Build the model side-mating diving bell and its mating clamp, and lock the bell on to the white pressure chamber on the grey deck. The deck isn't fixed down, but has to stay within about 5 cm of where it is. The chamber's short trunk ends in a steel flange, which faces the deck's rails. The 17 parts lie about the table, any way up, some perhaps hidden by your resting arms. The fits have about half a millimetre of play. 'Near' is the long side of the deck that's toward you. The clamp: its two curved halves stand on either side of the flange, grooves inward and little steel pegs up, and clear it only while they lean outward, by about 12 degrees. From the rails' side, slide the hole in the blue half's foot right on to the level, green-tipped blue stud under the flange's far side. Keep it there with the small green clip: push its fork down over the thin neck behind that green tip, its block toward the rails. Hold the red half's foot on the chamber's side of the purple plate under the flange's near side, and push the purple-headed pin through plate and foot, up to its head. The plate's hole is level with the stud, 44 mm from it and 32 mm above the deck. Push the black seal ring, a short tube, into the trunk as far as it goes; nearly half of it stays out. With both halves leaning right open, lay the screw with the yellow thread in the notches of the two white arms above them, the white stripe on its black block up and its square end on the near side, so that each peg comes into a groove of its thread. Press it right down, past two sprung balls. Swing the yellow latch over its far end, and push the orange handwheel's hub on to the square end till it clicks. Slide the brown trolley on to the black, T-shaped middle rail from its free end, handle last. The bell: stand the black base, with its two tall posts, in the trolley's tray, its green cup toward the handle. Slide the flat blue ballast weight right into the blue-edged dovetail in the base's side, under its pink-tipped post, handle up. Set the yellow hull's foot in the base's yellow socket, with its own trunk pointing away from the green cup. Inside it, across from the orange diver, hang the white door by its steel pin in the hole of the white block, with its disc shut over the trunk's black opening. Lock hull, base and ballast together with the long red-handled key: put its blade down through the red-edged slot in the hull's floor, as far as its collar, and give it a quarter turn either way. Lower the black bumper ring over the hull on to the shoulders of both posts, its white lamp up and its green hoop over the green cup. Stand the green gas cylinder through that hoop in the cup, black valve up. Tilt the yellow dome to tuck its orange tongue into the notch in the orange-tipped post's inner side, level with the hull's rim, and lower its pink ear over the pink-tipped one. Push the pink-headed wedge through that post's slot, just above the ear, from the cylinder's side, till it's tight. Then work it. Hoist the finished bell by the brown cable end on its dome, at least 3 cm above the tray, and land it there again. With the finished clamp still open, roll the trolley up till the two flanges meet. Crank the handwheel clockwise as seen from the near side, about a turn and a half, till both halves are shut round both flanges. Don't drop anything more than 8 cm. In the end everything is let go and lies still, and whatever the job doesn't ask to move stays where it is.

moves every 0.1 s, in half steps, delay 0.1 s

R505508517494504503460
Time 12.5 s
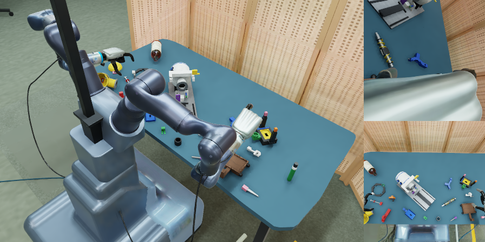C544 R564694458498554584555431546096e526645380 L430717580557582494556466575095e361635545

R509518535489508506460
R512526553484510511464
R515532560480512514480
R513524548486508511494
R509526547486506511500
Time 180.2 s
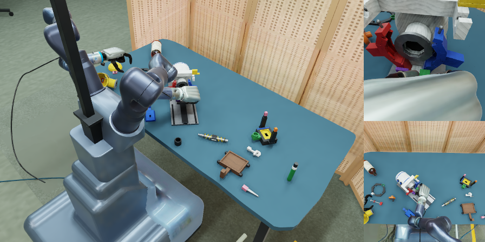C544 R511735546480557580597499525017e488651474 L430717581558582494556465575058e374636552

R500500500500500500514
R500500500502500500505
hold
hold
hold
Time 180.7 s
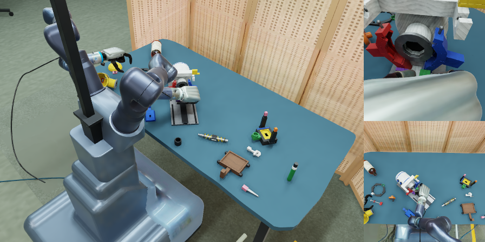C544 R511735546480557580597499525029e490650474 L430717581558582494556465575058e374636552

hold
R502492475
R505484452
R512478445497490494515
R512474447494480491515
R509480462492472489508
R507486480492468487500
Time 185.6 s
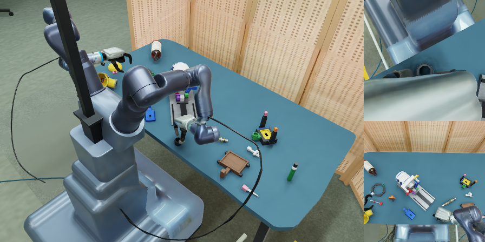C544 R502739474464592488468500595041e518646461 L430717581558582494556465575058e374636552

R496510499
R496512499
R498510498
R498510498
R496510499
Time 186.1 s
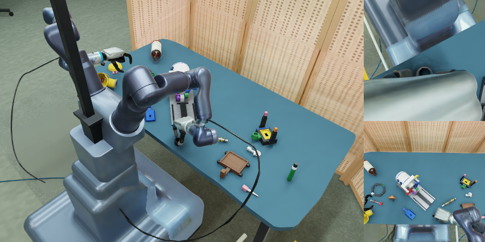C544 R501741474464592488468500595041e518648460 L430717581558582494556465575058e374636552

R496510499
R498504500500502500460
R500502500500502500460
R500500500500500500473
R500500500500500500473
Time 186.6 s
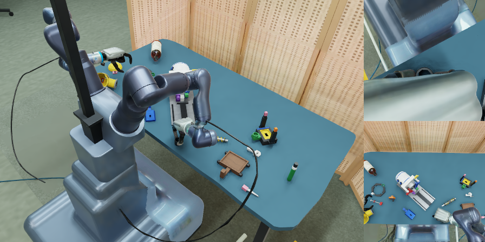C544 R501743474464592488469500595032e517649460 L430717581558582494556465575058e374636552

R500500500500500500473
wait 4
R500476500
R500454500
R503458506506488489490
R503474506510478478490
R499484504512476475490
R497488505512476475490
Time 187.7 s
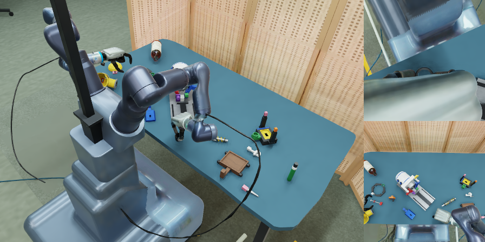C544 R501735474478597490458500591032e516645463 L430717581558582494556465575058e374636552

R499490504510476476490
R499492504510474476490e495490507
R499492504510474476490e499490504
R499492506510476478490
R499492508512476475490
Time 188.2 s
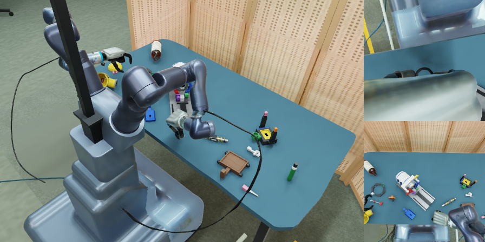C544 R501733475500600496440503580032e514644465 L430717581558582494556465575058e374636552

R497494507510476476490
R498496509510476476490e493492507
R498496513509474474490e495490507
R497494515510476476490
R497494517510476476490
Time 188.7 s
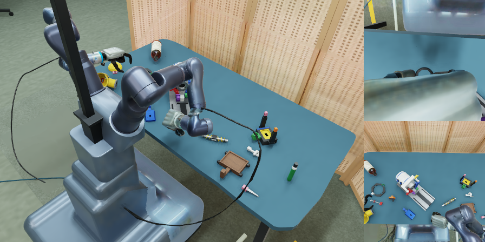C544 R501732478524597509425512564032e510643468 L430717581558582494556465575058e374636552

R495496519507476474490
R496498523507474474490
R497498525509474474490e480488514
R497498527509474474490e482484513
R495498529507476474490
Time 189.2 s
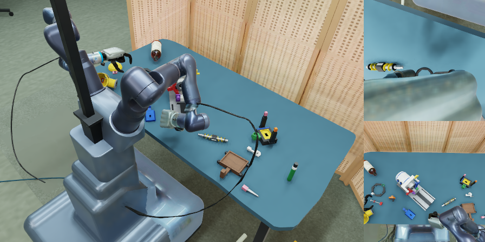C544 R500731484543586527416528545032e503642472 L430717581558582494556465575058e374636552

R496498531507476472490
R492498532507476472490
R494498536507474474490
R495500538507474474490e474478513
R495498540507474472490e478476512
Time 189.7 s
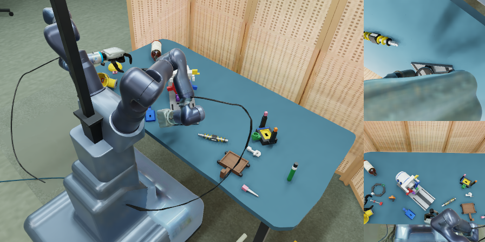C544 R499731492554573542416545530032e495640476 L430717581558582494556465575058e374636552

R497496541507476472490
R500494545509476472490
R498496543507474472490
R498496543507474472490e475480507
R502494544507474472490e483478505
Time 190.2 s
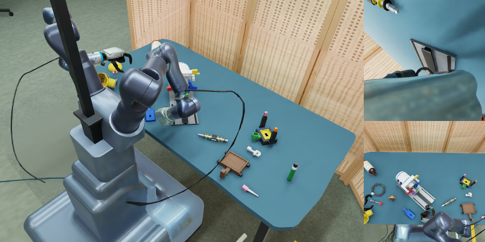C544 R498730503558553562426566514032e486636479 L430717581558582494556465575058e374636552

R506492546507476472490
R505490548509476472490
R506492546507476472490
R511490547507474472490e484484503
R511488549507474470490e492482501
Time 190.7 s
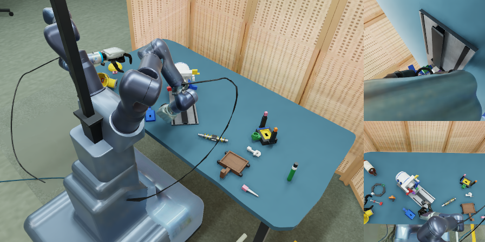C544 R499729513555536576440580505032e480633480 L430717581558582494556465575058e374636552

R513488550507476472490
R512486553507476472490
R515486550507476470490
R515486550507474470490e496492501
R516488552507474472490e504490501
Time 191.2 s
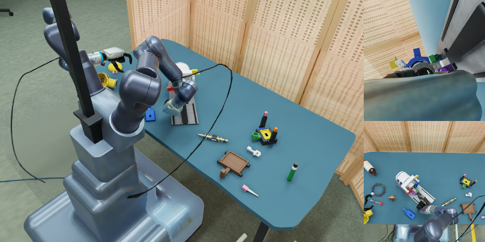C544 R503726526543518589463593499032e476631480 L430717581558582494556465575058e374636552

R517488550507478474490
R511494528503488483490
R506500523502492489490
R503500528502492491490e512494500
R505500528502492491490e516492501
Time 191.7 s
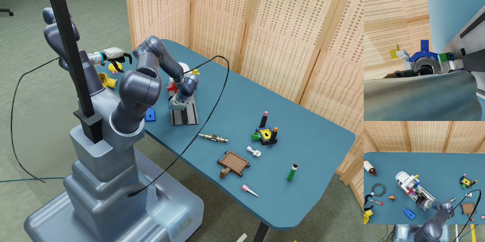C544 R505724537531508595480598499032e476631480 L430717581558582494556465575058e374636552

R506500519501496494490
R503502516
R499504514
R498506513
R498508511e518496499
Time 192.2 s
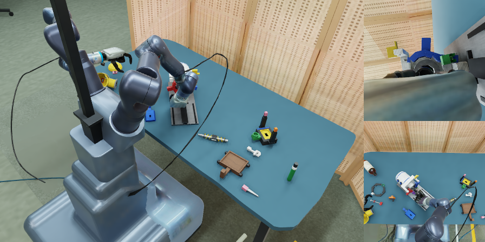C544 R506724541529506595482598499032e478631480 L430717581558582494556465575058e374636552

R498506513e520494500
R502502510
R503500506
hold
hold
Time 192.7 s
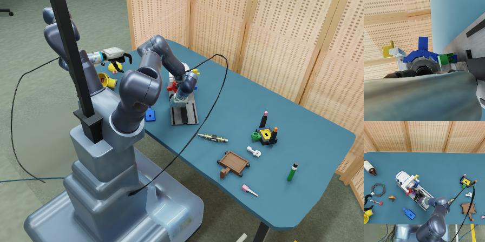C544 R505726543529506595482598499032e480630480 L430717581558582494556465575058e374636552

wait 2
R499498506
R500498512
R499498508
R499498504
R501500504
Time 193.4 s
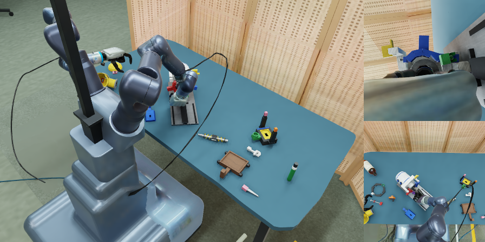C544 R505726544529507595482598499032e480630480 L430717581558582494556465575058e374636552

R499500506
R499500506e510490500
Re510490500
R501498506
R499498506
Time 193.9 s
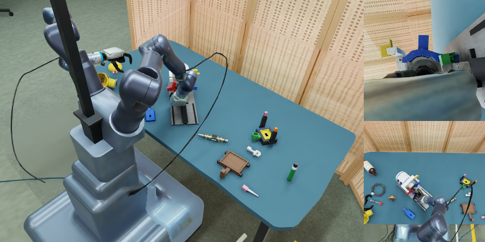C544 R505726546529507595482598499032e481629480 L430717581558582494556465575058e374636552

R499498506
R497498507
R497498507
R497500507
R498500509
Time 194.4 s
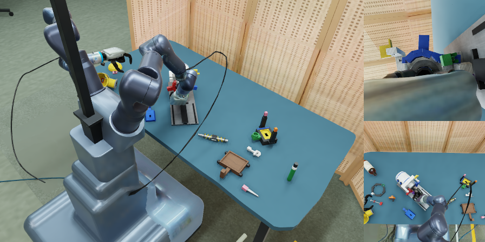C544 R506725547529507595482598499032e482629480 L430717581558582494556465575058e374636552

R498500509e508492499
R497500507e508492501
R497498505
R497498505
R497498507
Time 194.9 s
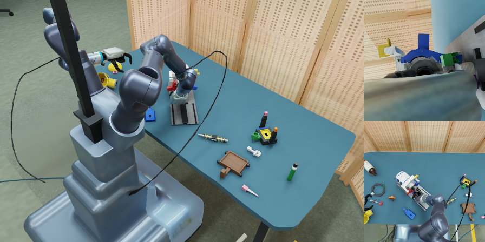C544 R505726548529507595483598499032e483629480 L430717581558582494556465575058e374636552

R497498507
R500500500
hold
hold
hold
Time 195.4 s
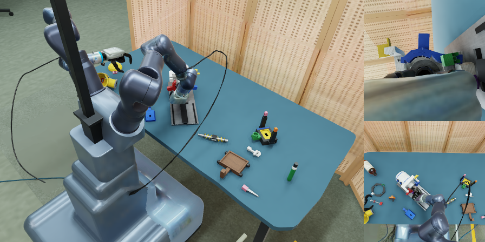C544 R505725549529506596483598499032e483629480 L430717581558582494556465575058e374636552

hold
R500500500500500500521
R500500500498500500521
R500500500498500500516
R498498502500500498505
hold
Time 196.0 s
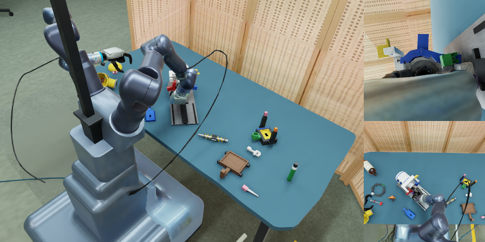C544 R505726549529507595482598498042e483629480 L430717581558582494556465575058e374636552

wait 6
R500498502
R500496502
R500496502
R500496502
R500496502
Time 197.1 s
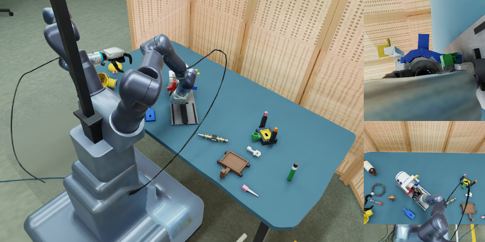C544 R505726549530507595483598498042e483629480 L430717581558582494556465575058e374636552

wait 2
R499498496
R500498488
R500502490
R499504486
R499506484
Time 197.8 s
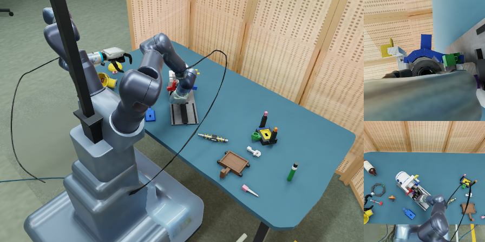C544 R506724547529506595483599499042e482628480 L430717581558582494556465575058e374636552

R499506486
R499506486
R499506482
R499506484
R498504490
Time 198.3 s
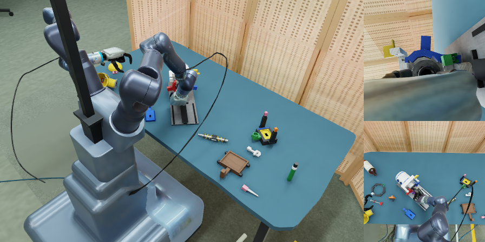C544 R506725545530506595483599499042e482627480 L430717581558582494556465575058e374636552

R499504494
R499506494e510500498
R499506494
R503506493
R501506496
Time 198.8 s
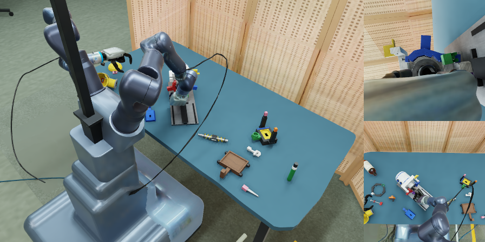C544 R505725544529506595483599499042e483627480 L430717581558582494556465575058e374636552

R501504496
hold
hold
hold
R500500502500500502474
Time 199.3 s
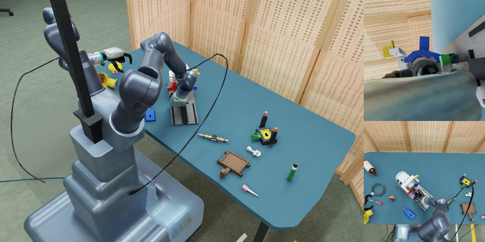C544 R506725544530507595483598498042e483627480 L430717581558582494556465575058e374636552

R499502504500500502474
R499500504500500500491
hold
hold
hold
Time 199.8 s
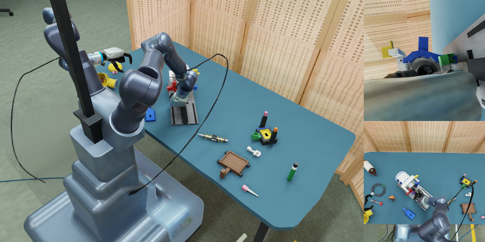C544 R506726544530508595482598498027e484627480 L430717581558582494556465575058e374636552

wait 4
R499498504
R499500506
R499498506
R501498506
R501498506
R501498508
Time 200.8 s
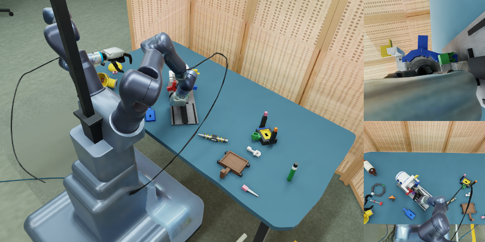C544 R505726545530508595482598497027e483627480 L430717581558582494556465575058e374636552

R501498508
R501496508
R501496508
R500500500
R500500500
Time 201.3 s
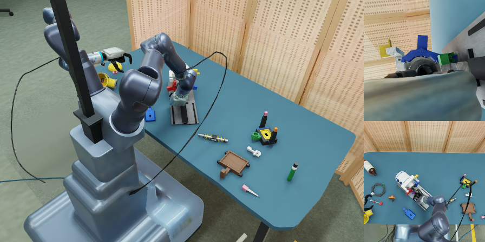C544 R505726546529508595483598497027e483628480 L430717581558582494556465575058e374636552

hold
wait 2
R498498500
hold
R496498501
R494498501
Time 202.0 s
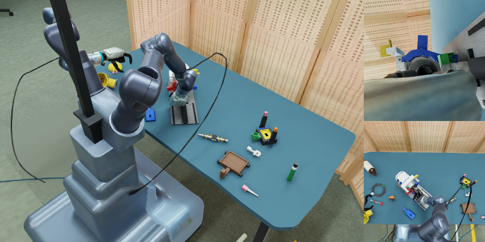C544 R505726546530508595483598498027e483628480 L430717581558582494556465575058e374636552

R500500500
hold
hold
hold
hold
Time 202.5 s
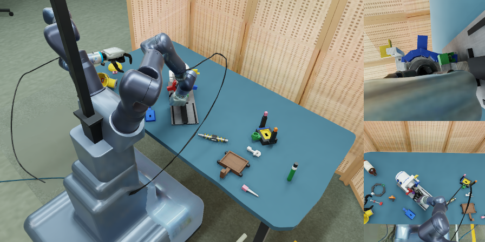C544 R505726546530508595482598498027e483628480 L430717581558582494556465575058e374636552

R499500496
R501500492
R501498494
R502498498
hold
hold
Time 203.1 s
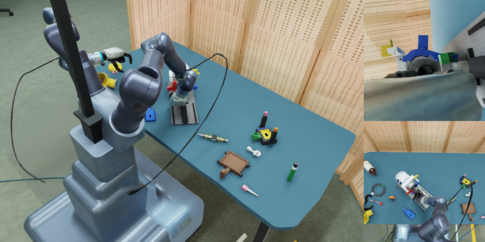C544 R505726545529507595482598498027e483627480 L430717581558582494556465575058e374636552

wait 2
R502500502
R503500504
R503500506
R501498506
R501498508
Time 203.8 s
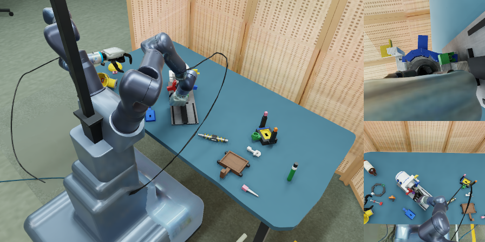C544 R505726545530508595482598497027e483627480 L430717581558582494556465575058e374636552

R502498510
R500500500
R500500500
hold
hold
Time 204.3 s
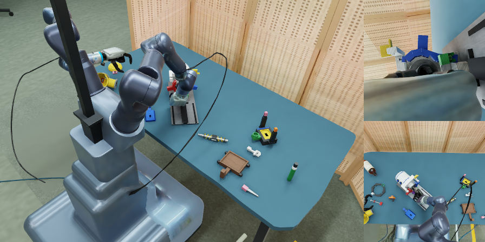C544 R505726545529508595483598497027e483628480 L430717581558582494556465575058e374636552

hold
R502500502
R503500504
R505500503
R507498503
R500500500
hold
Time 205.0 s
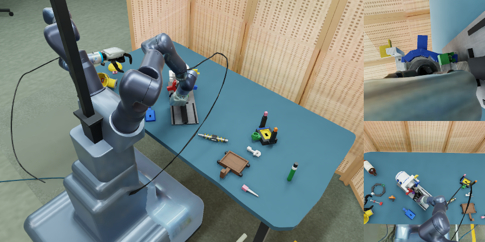C544 R505726546529508595482598498027e484628480 L430717581558582494556465575058e374636552

hold
hold
hold
R501500496
R501500492
R503498493
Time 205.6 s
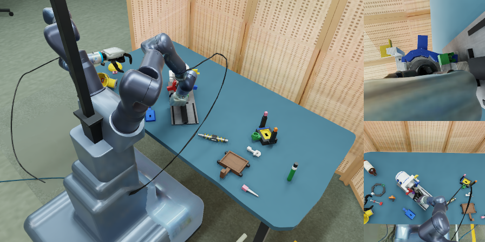C544 R505726545530507595483598498027e484628480 L430717581558582494556465575058e374636552

R501498496
hold
hold
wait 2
R502500500
R500500502
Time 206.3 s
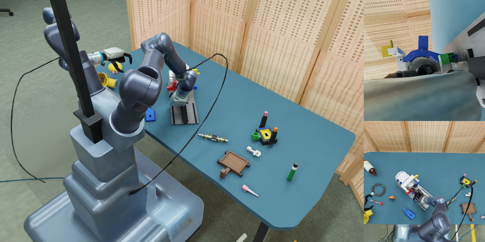C544 R505726545530507595482598498027e484627480 L430717581558582494556465575058e374636552

R501500504
R501500506
R501500508
R501500508
R500500500
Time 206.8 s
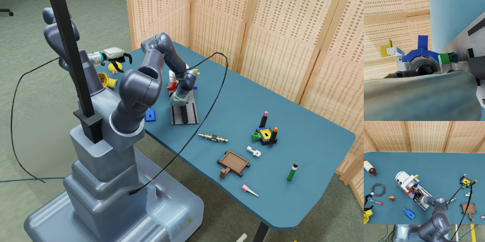C544 R505726545530508595482598497027e484627480 L430717581558582494556465575058e374636552

R500500500
hold
hold
hold
R500498502
hold
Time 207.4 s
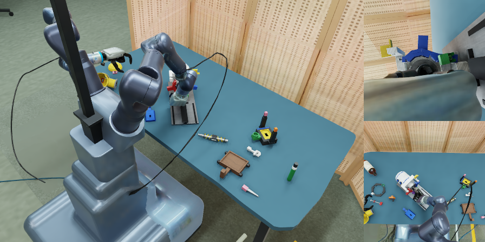C544 R505726545530508595482598498027e483627480 L430717581558582494556465575058e374636552

R500496502
R500494502
R501494504
R501492504
R501492504
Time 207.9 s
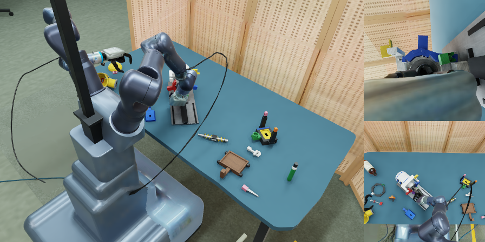C544 R505726545530508595482598497027e483627480 L430717581558582494556465575059e374636552

R501490504
R501490506
R501492506
R501492506
R501492506
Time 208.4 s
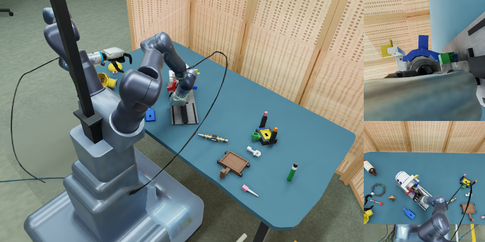C544 R505725545530508595482598497027e483627480 L430717581558582494556465575059e374636552

R503492506
R500500500
R500500500
hold
hold
hold
